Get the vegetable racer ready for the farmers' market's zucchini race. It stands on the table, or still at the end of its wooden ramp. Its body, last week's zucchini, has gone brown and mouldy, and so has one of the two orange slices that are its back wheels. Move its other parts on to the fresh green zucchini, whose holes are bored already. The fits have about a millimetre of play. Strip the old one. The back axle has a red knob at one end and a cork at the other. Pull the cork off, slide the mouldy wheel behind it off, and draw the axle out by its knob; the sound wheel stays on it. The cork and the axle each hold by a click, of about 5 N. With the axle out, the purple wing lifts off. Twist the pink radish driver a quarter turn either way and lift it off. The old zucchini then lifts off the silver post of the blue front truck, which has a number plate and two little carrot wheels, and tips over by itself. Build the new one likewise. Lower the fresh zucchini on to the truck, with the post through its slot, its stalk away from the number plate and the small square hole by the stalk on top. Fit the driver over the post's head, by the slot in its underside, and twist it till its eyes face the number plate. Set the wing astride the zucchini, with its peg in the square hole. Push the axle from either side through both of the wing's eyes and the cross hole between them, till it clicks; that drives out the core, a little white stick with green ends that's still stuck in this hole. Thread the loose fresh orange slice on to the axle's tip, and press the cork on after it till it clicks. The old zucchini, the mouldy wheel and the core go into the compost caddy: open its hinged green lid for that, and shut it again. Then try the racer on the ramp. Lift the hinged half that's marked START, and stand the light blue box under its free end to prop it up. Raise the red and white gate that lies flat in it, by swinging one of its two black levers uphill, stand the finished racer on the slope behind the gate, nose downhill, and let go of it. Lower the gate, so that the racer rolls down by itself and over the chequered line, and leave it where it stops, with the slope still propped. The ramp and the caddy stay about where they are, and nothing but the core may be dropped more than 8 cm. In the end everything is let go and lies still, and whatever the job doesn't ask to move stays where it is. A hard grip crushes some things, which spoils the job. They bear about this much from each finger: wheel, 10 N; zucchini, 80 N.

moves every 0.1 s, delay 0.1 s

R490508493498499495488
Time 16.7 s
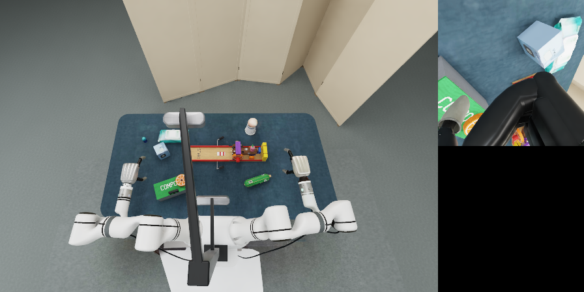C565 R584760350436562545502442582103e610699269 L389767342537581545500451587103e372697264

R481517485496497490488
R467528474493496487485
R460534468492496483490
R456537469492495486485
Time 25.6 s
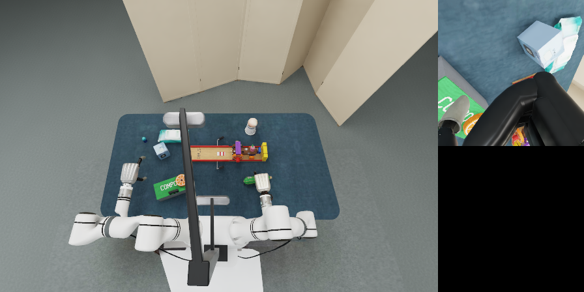C565 R552809337470590532487463592047e591736265 L389767342537581545500451587103e372697264

R500477503483505501490
R500482503473508501490
R496487504471509503490
R496493504471510503490
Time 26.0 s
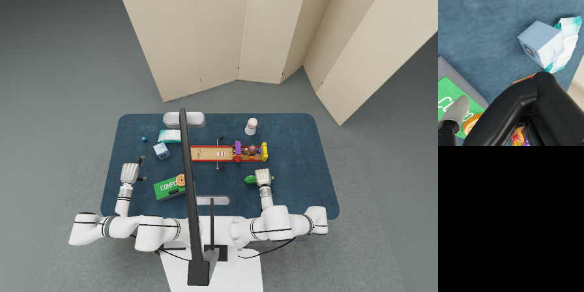C565 R553803337474596507495492600047e598727270 L389767342537581545500451587103e372697264

R496498504474509502490
R497501505478508501490
R498506504482506501490
R500510505485506500490
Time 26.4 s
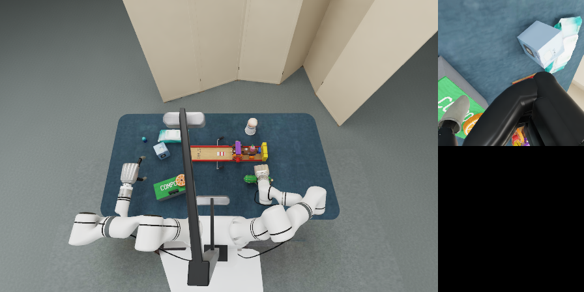C565 R552804337472592474506528596047e596721288 L389767342537581545500451587103e372697264

R500512504492503500490
R498512503
R499508500
R500503500
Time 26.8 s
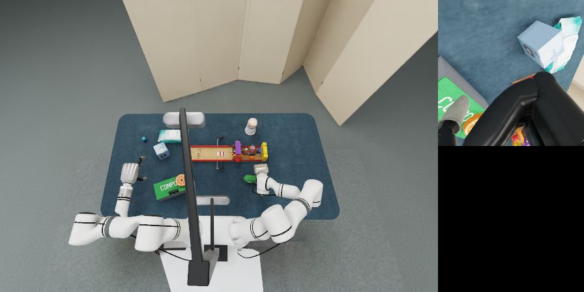C565 R552808338471589466509538592047e594719294 L389767342537581545500451587103e372697264

R500500500500501500521
R500500500500501500521
R500500500500500500510
R501500500500500500505
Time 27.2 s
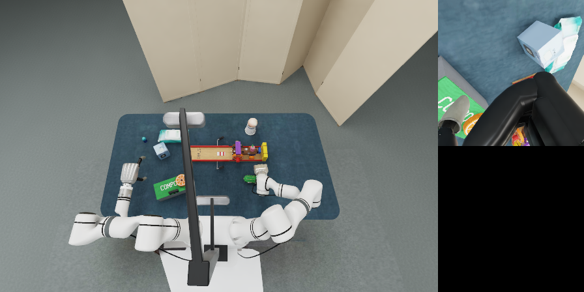C565 R551809338471589466510538592054e594720294 L389767342537581545500451587103e372697264

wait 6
R503489504
R507478509
R510470509511500502500
R512468503521500505500
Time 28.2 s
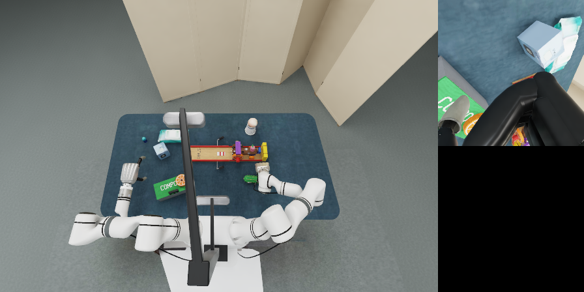C565 R553803340470590469510535593055e596717291 L389767342537581545500451587103e372697264

R513480489526499506500
R510490484529499507500
R504499479528499507500
R503503479527499505500
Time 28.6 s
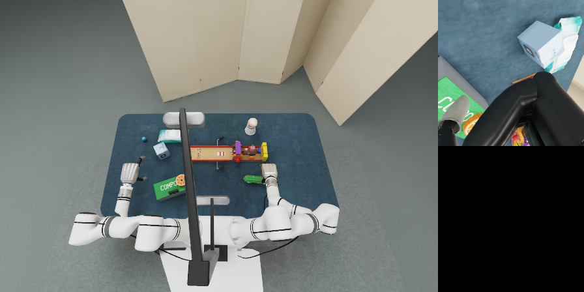C565 R558795339461592504509500600055e603720266 L389767342537581545500451587103e372697264

R499509481524498504500
R495512484522497503500
R494515492515498500500
R493513500511499500500
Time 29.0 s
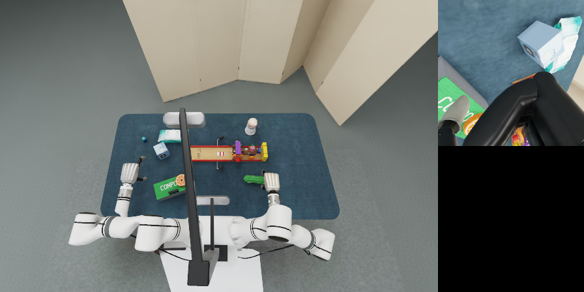C565 R558798333454583532510469594055e596727245 L389767342537581545500451587103e372697264

R494507502506499501500
R497502501
R498498502
R498499501
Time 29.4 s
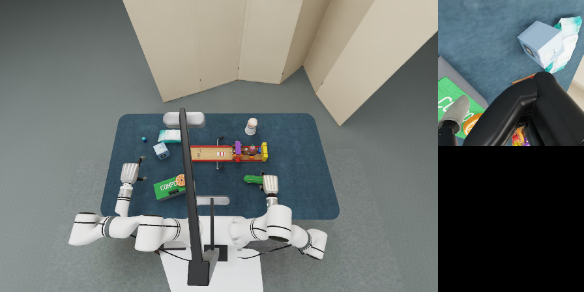C565 R557801333453580538509462592055e592732246 L389767342537581545500451587103e372697264

R498499501
R498499501
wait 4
R496506504
R492513507
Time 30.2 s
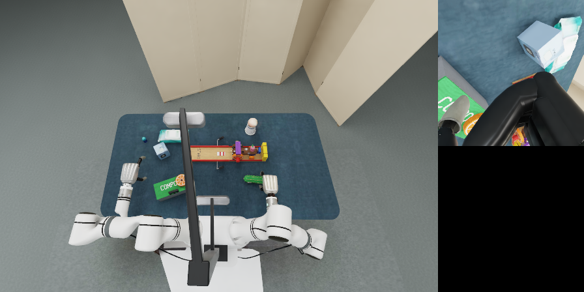C565 R556801333453580538509462592055e591733246 L389767342537581545500451587103e372697264

R490515508
R491516508
R493513507
R495510506
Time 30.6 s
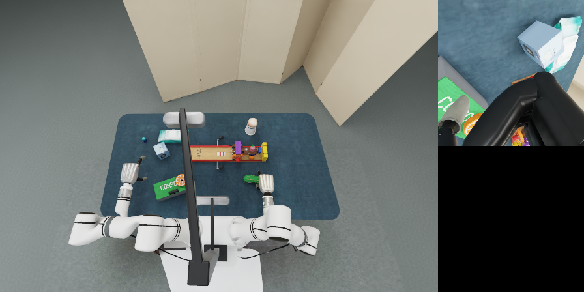C565 R553807336453580538508462592055e587738249 L389767342537581545500451587103e372697264

R498505503500501500470
R500501501500501500470
R501500500500501500487
R502500500500500500486
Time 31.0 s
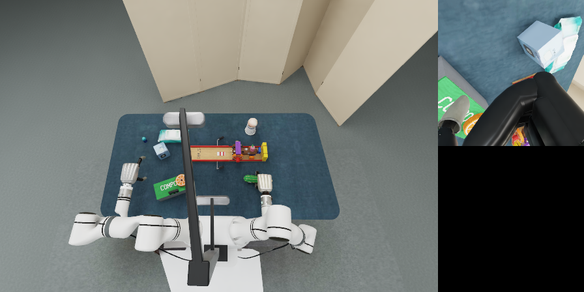C565 R551809337453580538508462592047e585740250 L389767342537581545500451587103e372697264

R502499501500500500486
R502500500
hold
hold
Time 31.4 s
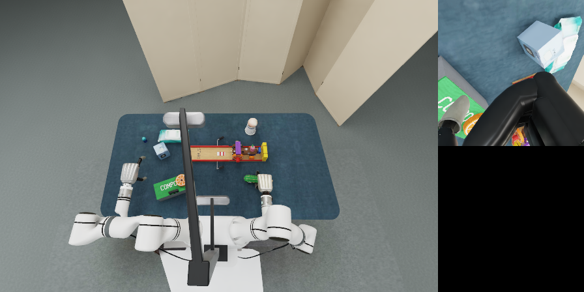C565 R552809337453580538508462592047e586739250 L389767342537581545500451587103e372697264

hold
R507490501498502501490
R514481501497503502490
R533478502489510506490
R548482503481516508490
R537485504477521512490
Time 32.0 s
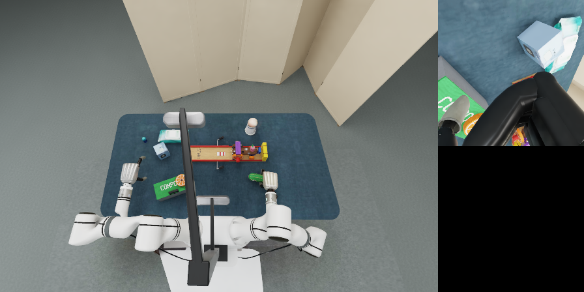C565 R561803338454583532519474595047e592733249 L389767342537581545500451587103e372697264

R518490504475522514490
R490496504475522516490
R480500504474523514490
R461507502478519513490
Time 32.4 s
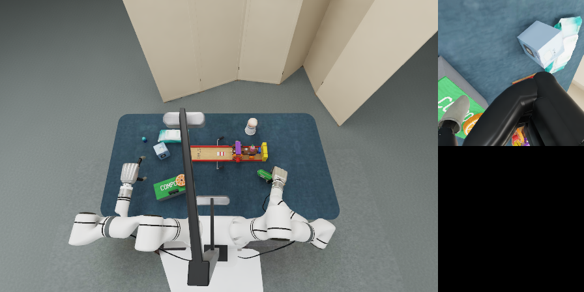C565 R568801339449584518550512586047e596730258 L389767342537581545500451587103e372697264

R454510502483515509490
R457512501488510506490
R463510500493506504490
R480512499497503502490e487503518
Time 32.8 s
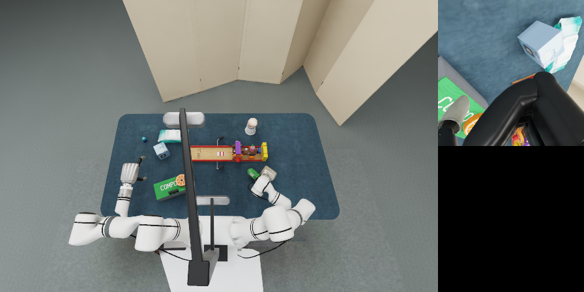C565 R552805340442581510562536569047e585739278 L389767342537581545500451587103e372697264

R492514499e498497511
R501509499
R500503500
R499500501500499500520
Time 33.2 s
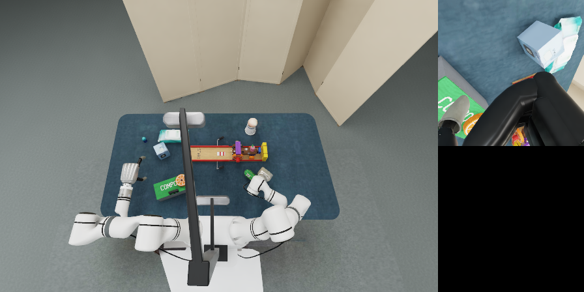C565 R549809339441580510563538567047e582739282 L389767342537581545500451587103e372697264

R499500501500500500520
R499500501500500500510
R500501500500500500505
hold
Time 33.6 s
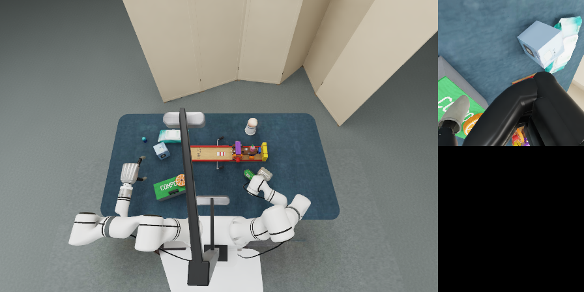C565 R549809339441580510563538568055e582739282 L389767342537581545500451587103e372697264

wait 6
R509487499
R518475497
R515457508504491496500
R504445518508482493500
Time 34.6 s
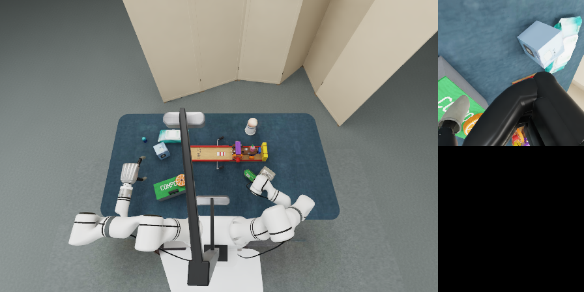C565 R552802339441580509561537570055e586736283 L389767342537581545500451587103e372697264

R488443534511477493517
R481449542511477493517e507467536
R472457550512476493524e501468537
R470463552512475492519
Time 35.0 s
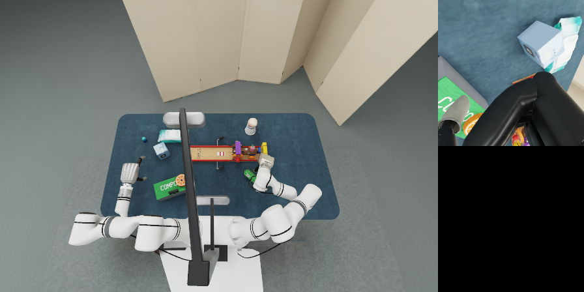C565 R547781353448585503539521590072e590725293 L389767342537581545500451587103e372697264

R469477552510478493523
R469488553509480494518
R472503544507484496510
R477513536506488497500
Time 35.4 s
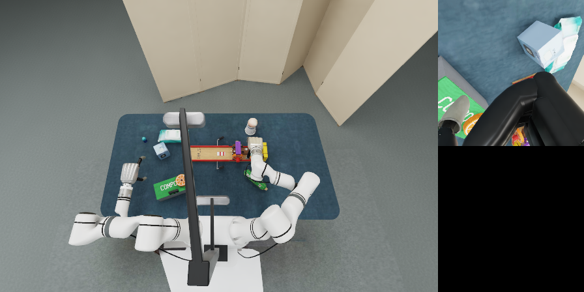C565 R535774374456590500511505599096e587718303 L389767342537581545500451587103e372697264

R484520523503492497500
R486520514502495498500
R493512506
R496503501e499498502
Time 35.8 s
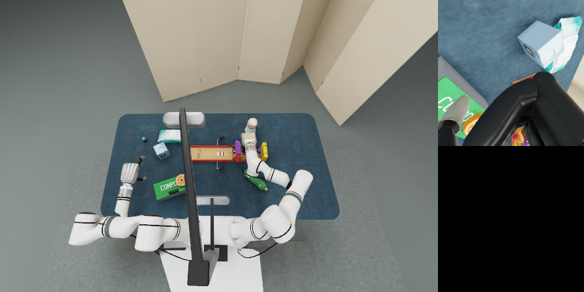C565 R529781382459591500501501600097e583720306 L389767342537581545500451587103e372697264

R499498501
hold
hold
hold
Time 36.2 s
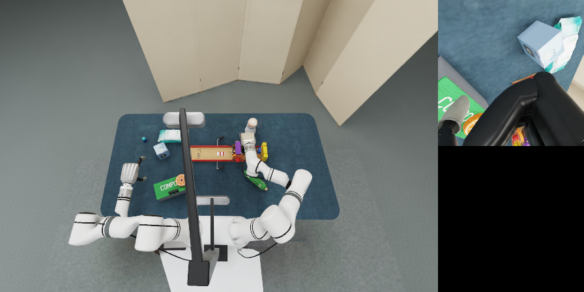C565 R528781383459591500500500600097e582720306 L389767342537581545500451587103e372697264

R497507501
R494515500
R491519499
R490519499
R492515500
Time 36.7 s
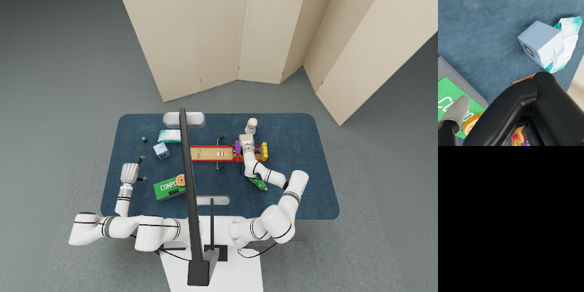C565 R527787383460591500501500600097e580723306 L389767342537581545500451587103e372697264

R493512500
R495505500500499500470
R497502500500499500470
R499500500501500500488
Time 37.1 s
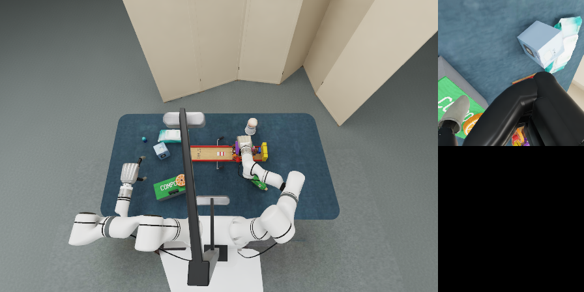C565 R525790383460591500500501600087e577725306 L389767342537581545500451587103e372697264

R499500500500500500488
R500500500500500500488
hold
hold
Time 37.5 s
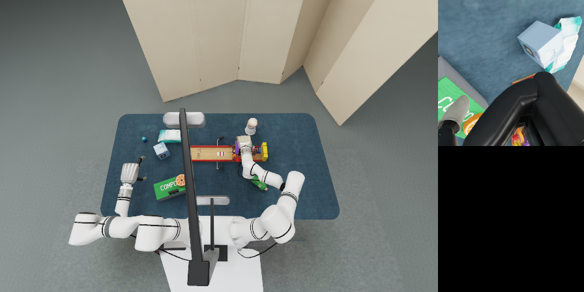C565 R524791383460591500500500600087e577725306 L389767342537581545500451587103e372697264

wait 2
R500486500
R500472500
R494462489501490501490
R488458477501479501490
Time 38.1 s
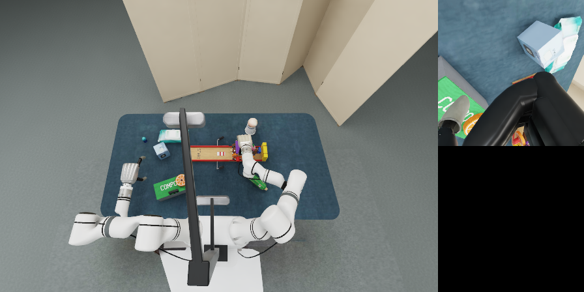C565 R524784381460591498498501600087e580721306 L389767342537581545500451587103e372697264

R483466462501471500490
R480473455501466500490
R477482448500464501490e532453483
R478485447500464501490
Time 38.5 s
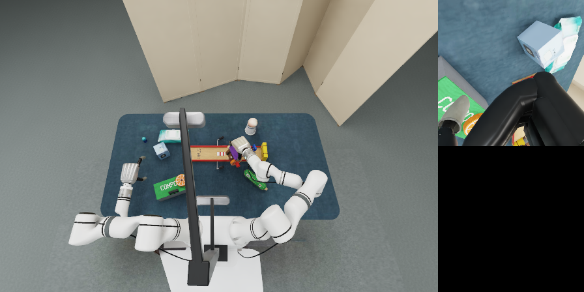C565 R516772365463591482456501590087e594707301 L389767342537581545500451587103e372697264

R478491445501463499490
R476495445500464500490
R475501444500464500490
R475505445500464500490
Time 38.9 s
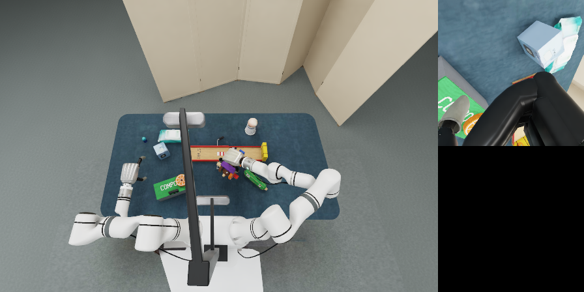C565 R507769342478591466417500556087e599692299 L389767342537581545500451587103e372697264

R477514447500466500490
R477521450500467500490
R481529459499473501490
R484532467500479501490
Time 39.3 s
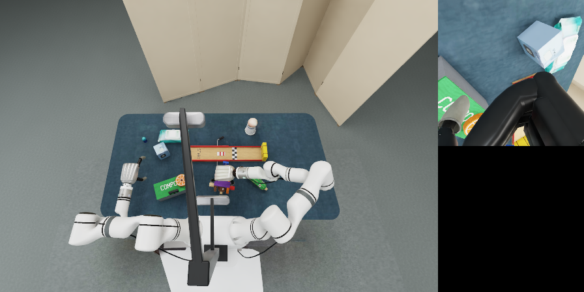C565 R498776322496592460401501512087e594691306 L389767342537581545500451587103e372697264

R491532481500488500490
R494529489499494500490
R497523496e497525497
R497517497e499521495
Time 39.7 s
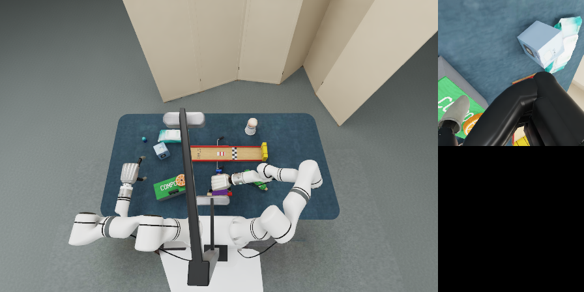C565 R495789315502591459400501497087e588701309 L389767342537581545500451587103e372697264

R497507500
R498501500
hold
hold
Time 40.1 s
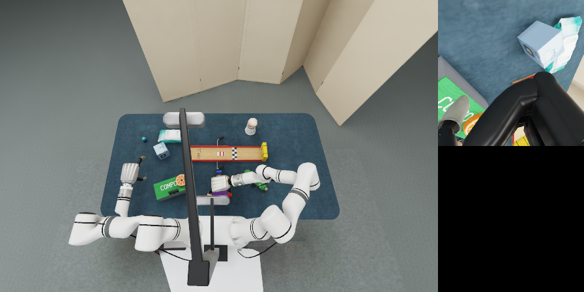C565 R495792314502591459400501496087e588705308 L389767342537581545500451587103e372697264

R499500500500500501521
R500500500500500501521
R500500500500500500511
hold
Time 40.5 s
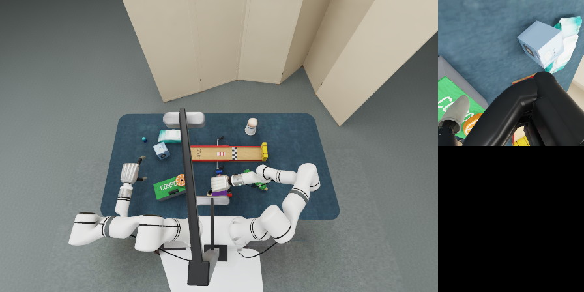C565 R494792314502591459400500496096e588706308 L389767342537581545500451587103e372697264

hold
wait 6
R500487506
R500475511
R481466516509497502500
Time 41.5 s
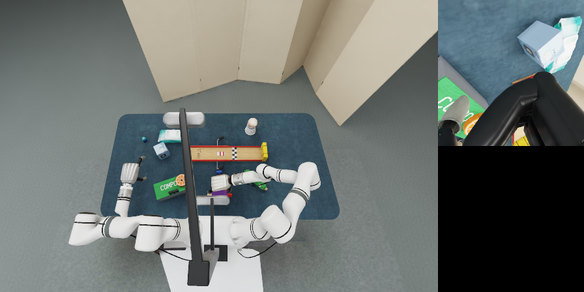C565 R495789316502591459400501496097e588704309 L389767342537581545500451587103e372697264

R464464517517494504500
R449471513523492505496
R442482511526492505500
R436490505526492505500
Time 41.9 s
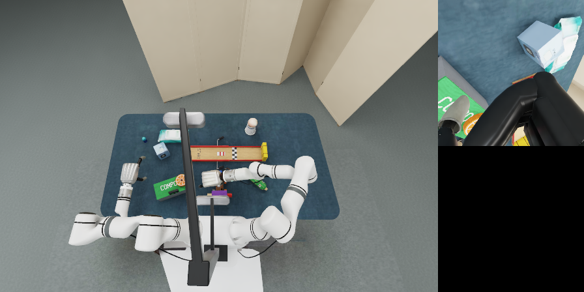C565 R480778322500599484401498488097e582700315 L389767342537581545500451587103e372697264

R435494503526492505500
R440501502523492505493
R445506503520493504493
R454511505517495503500e459525501
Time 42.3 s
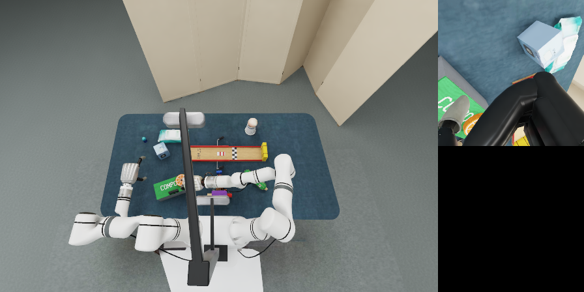C565 R455776325493598520403498476093e564709320 L389767342537581545500451587103e372697264

R461513504514495503500e466525496
R473516507510496502500
R481516506506498501500
R491509503
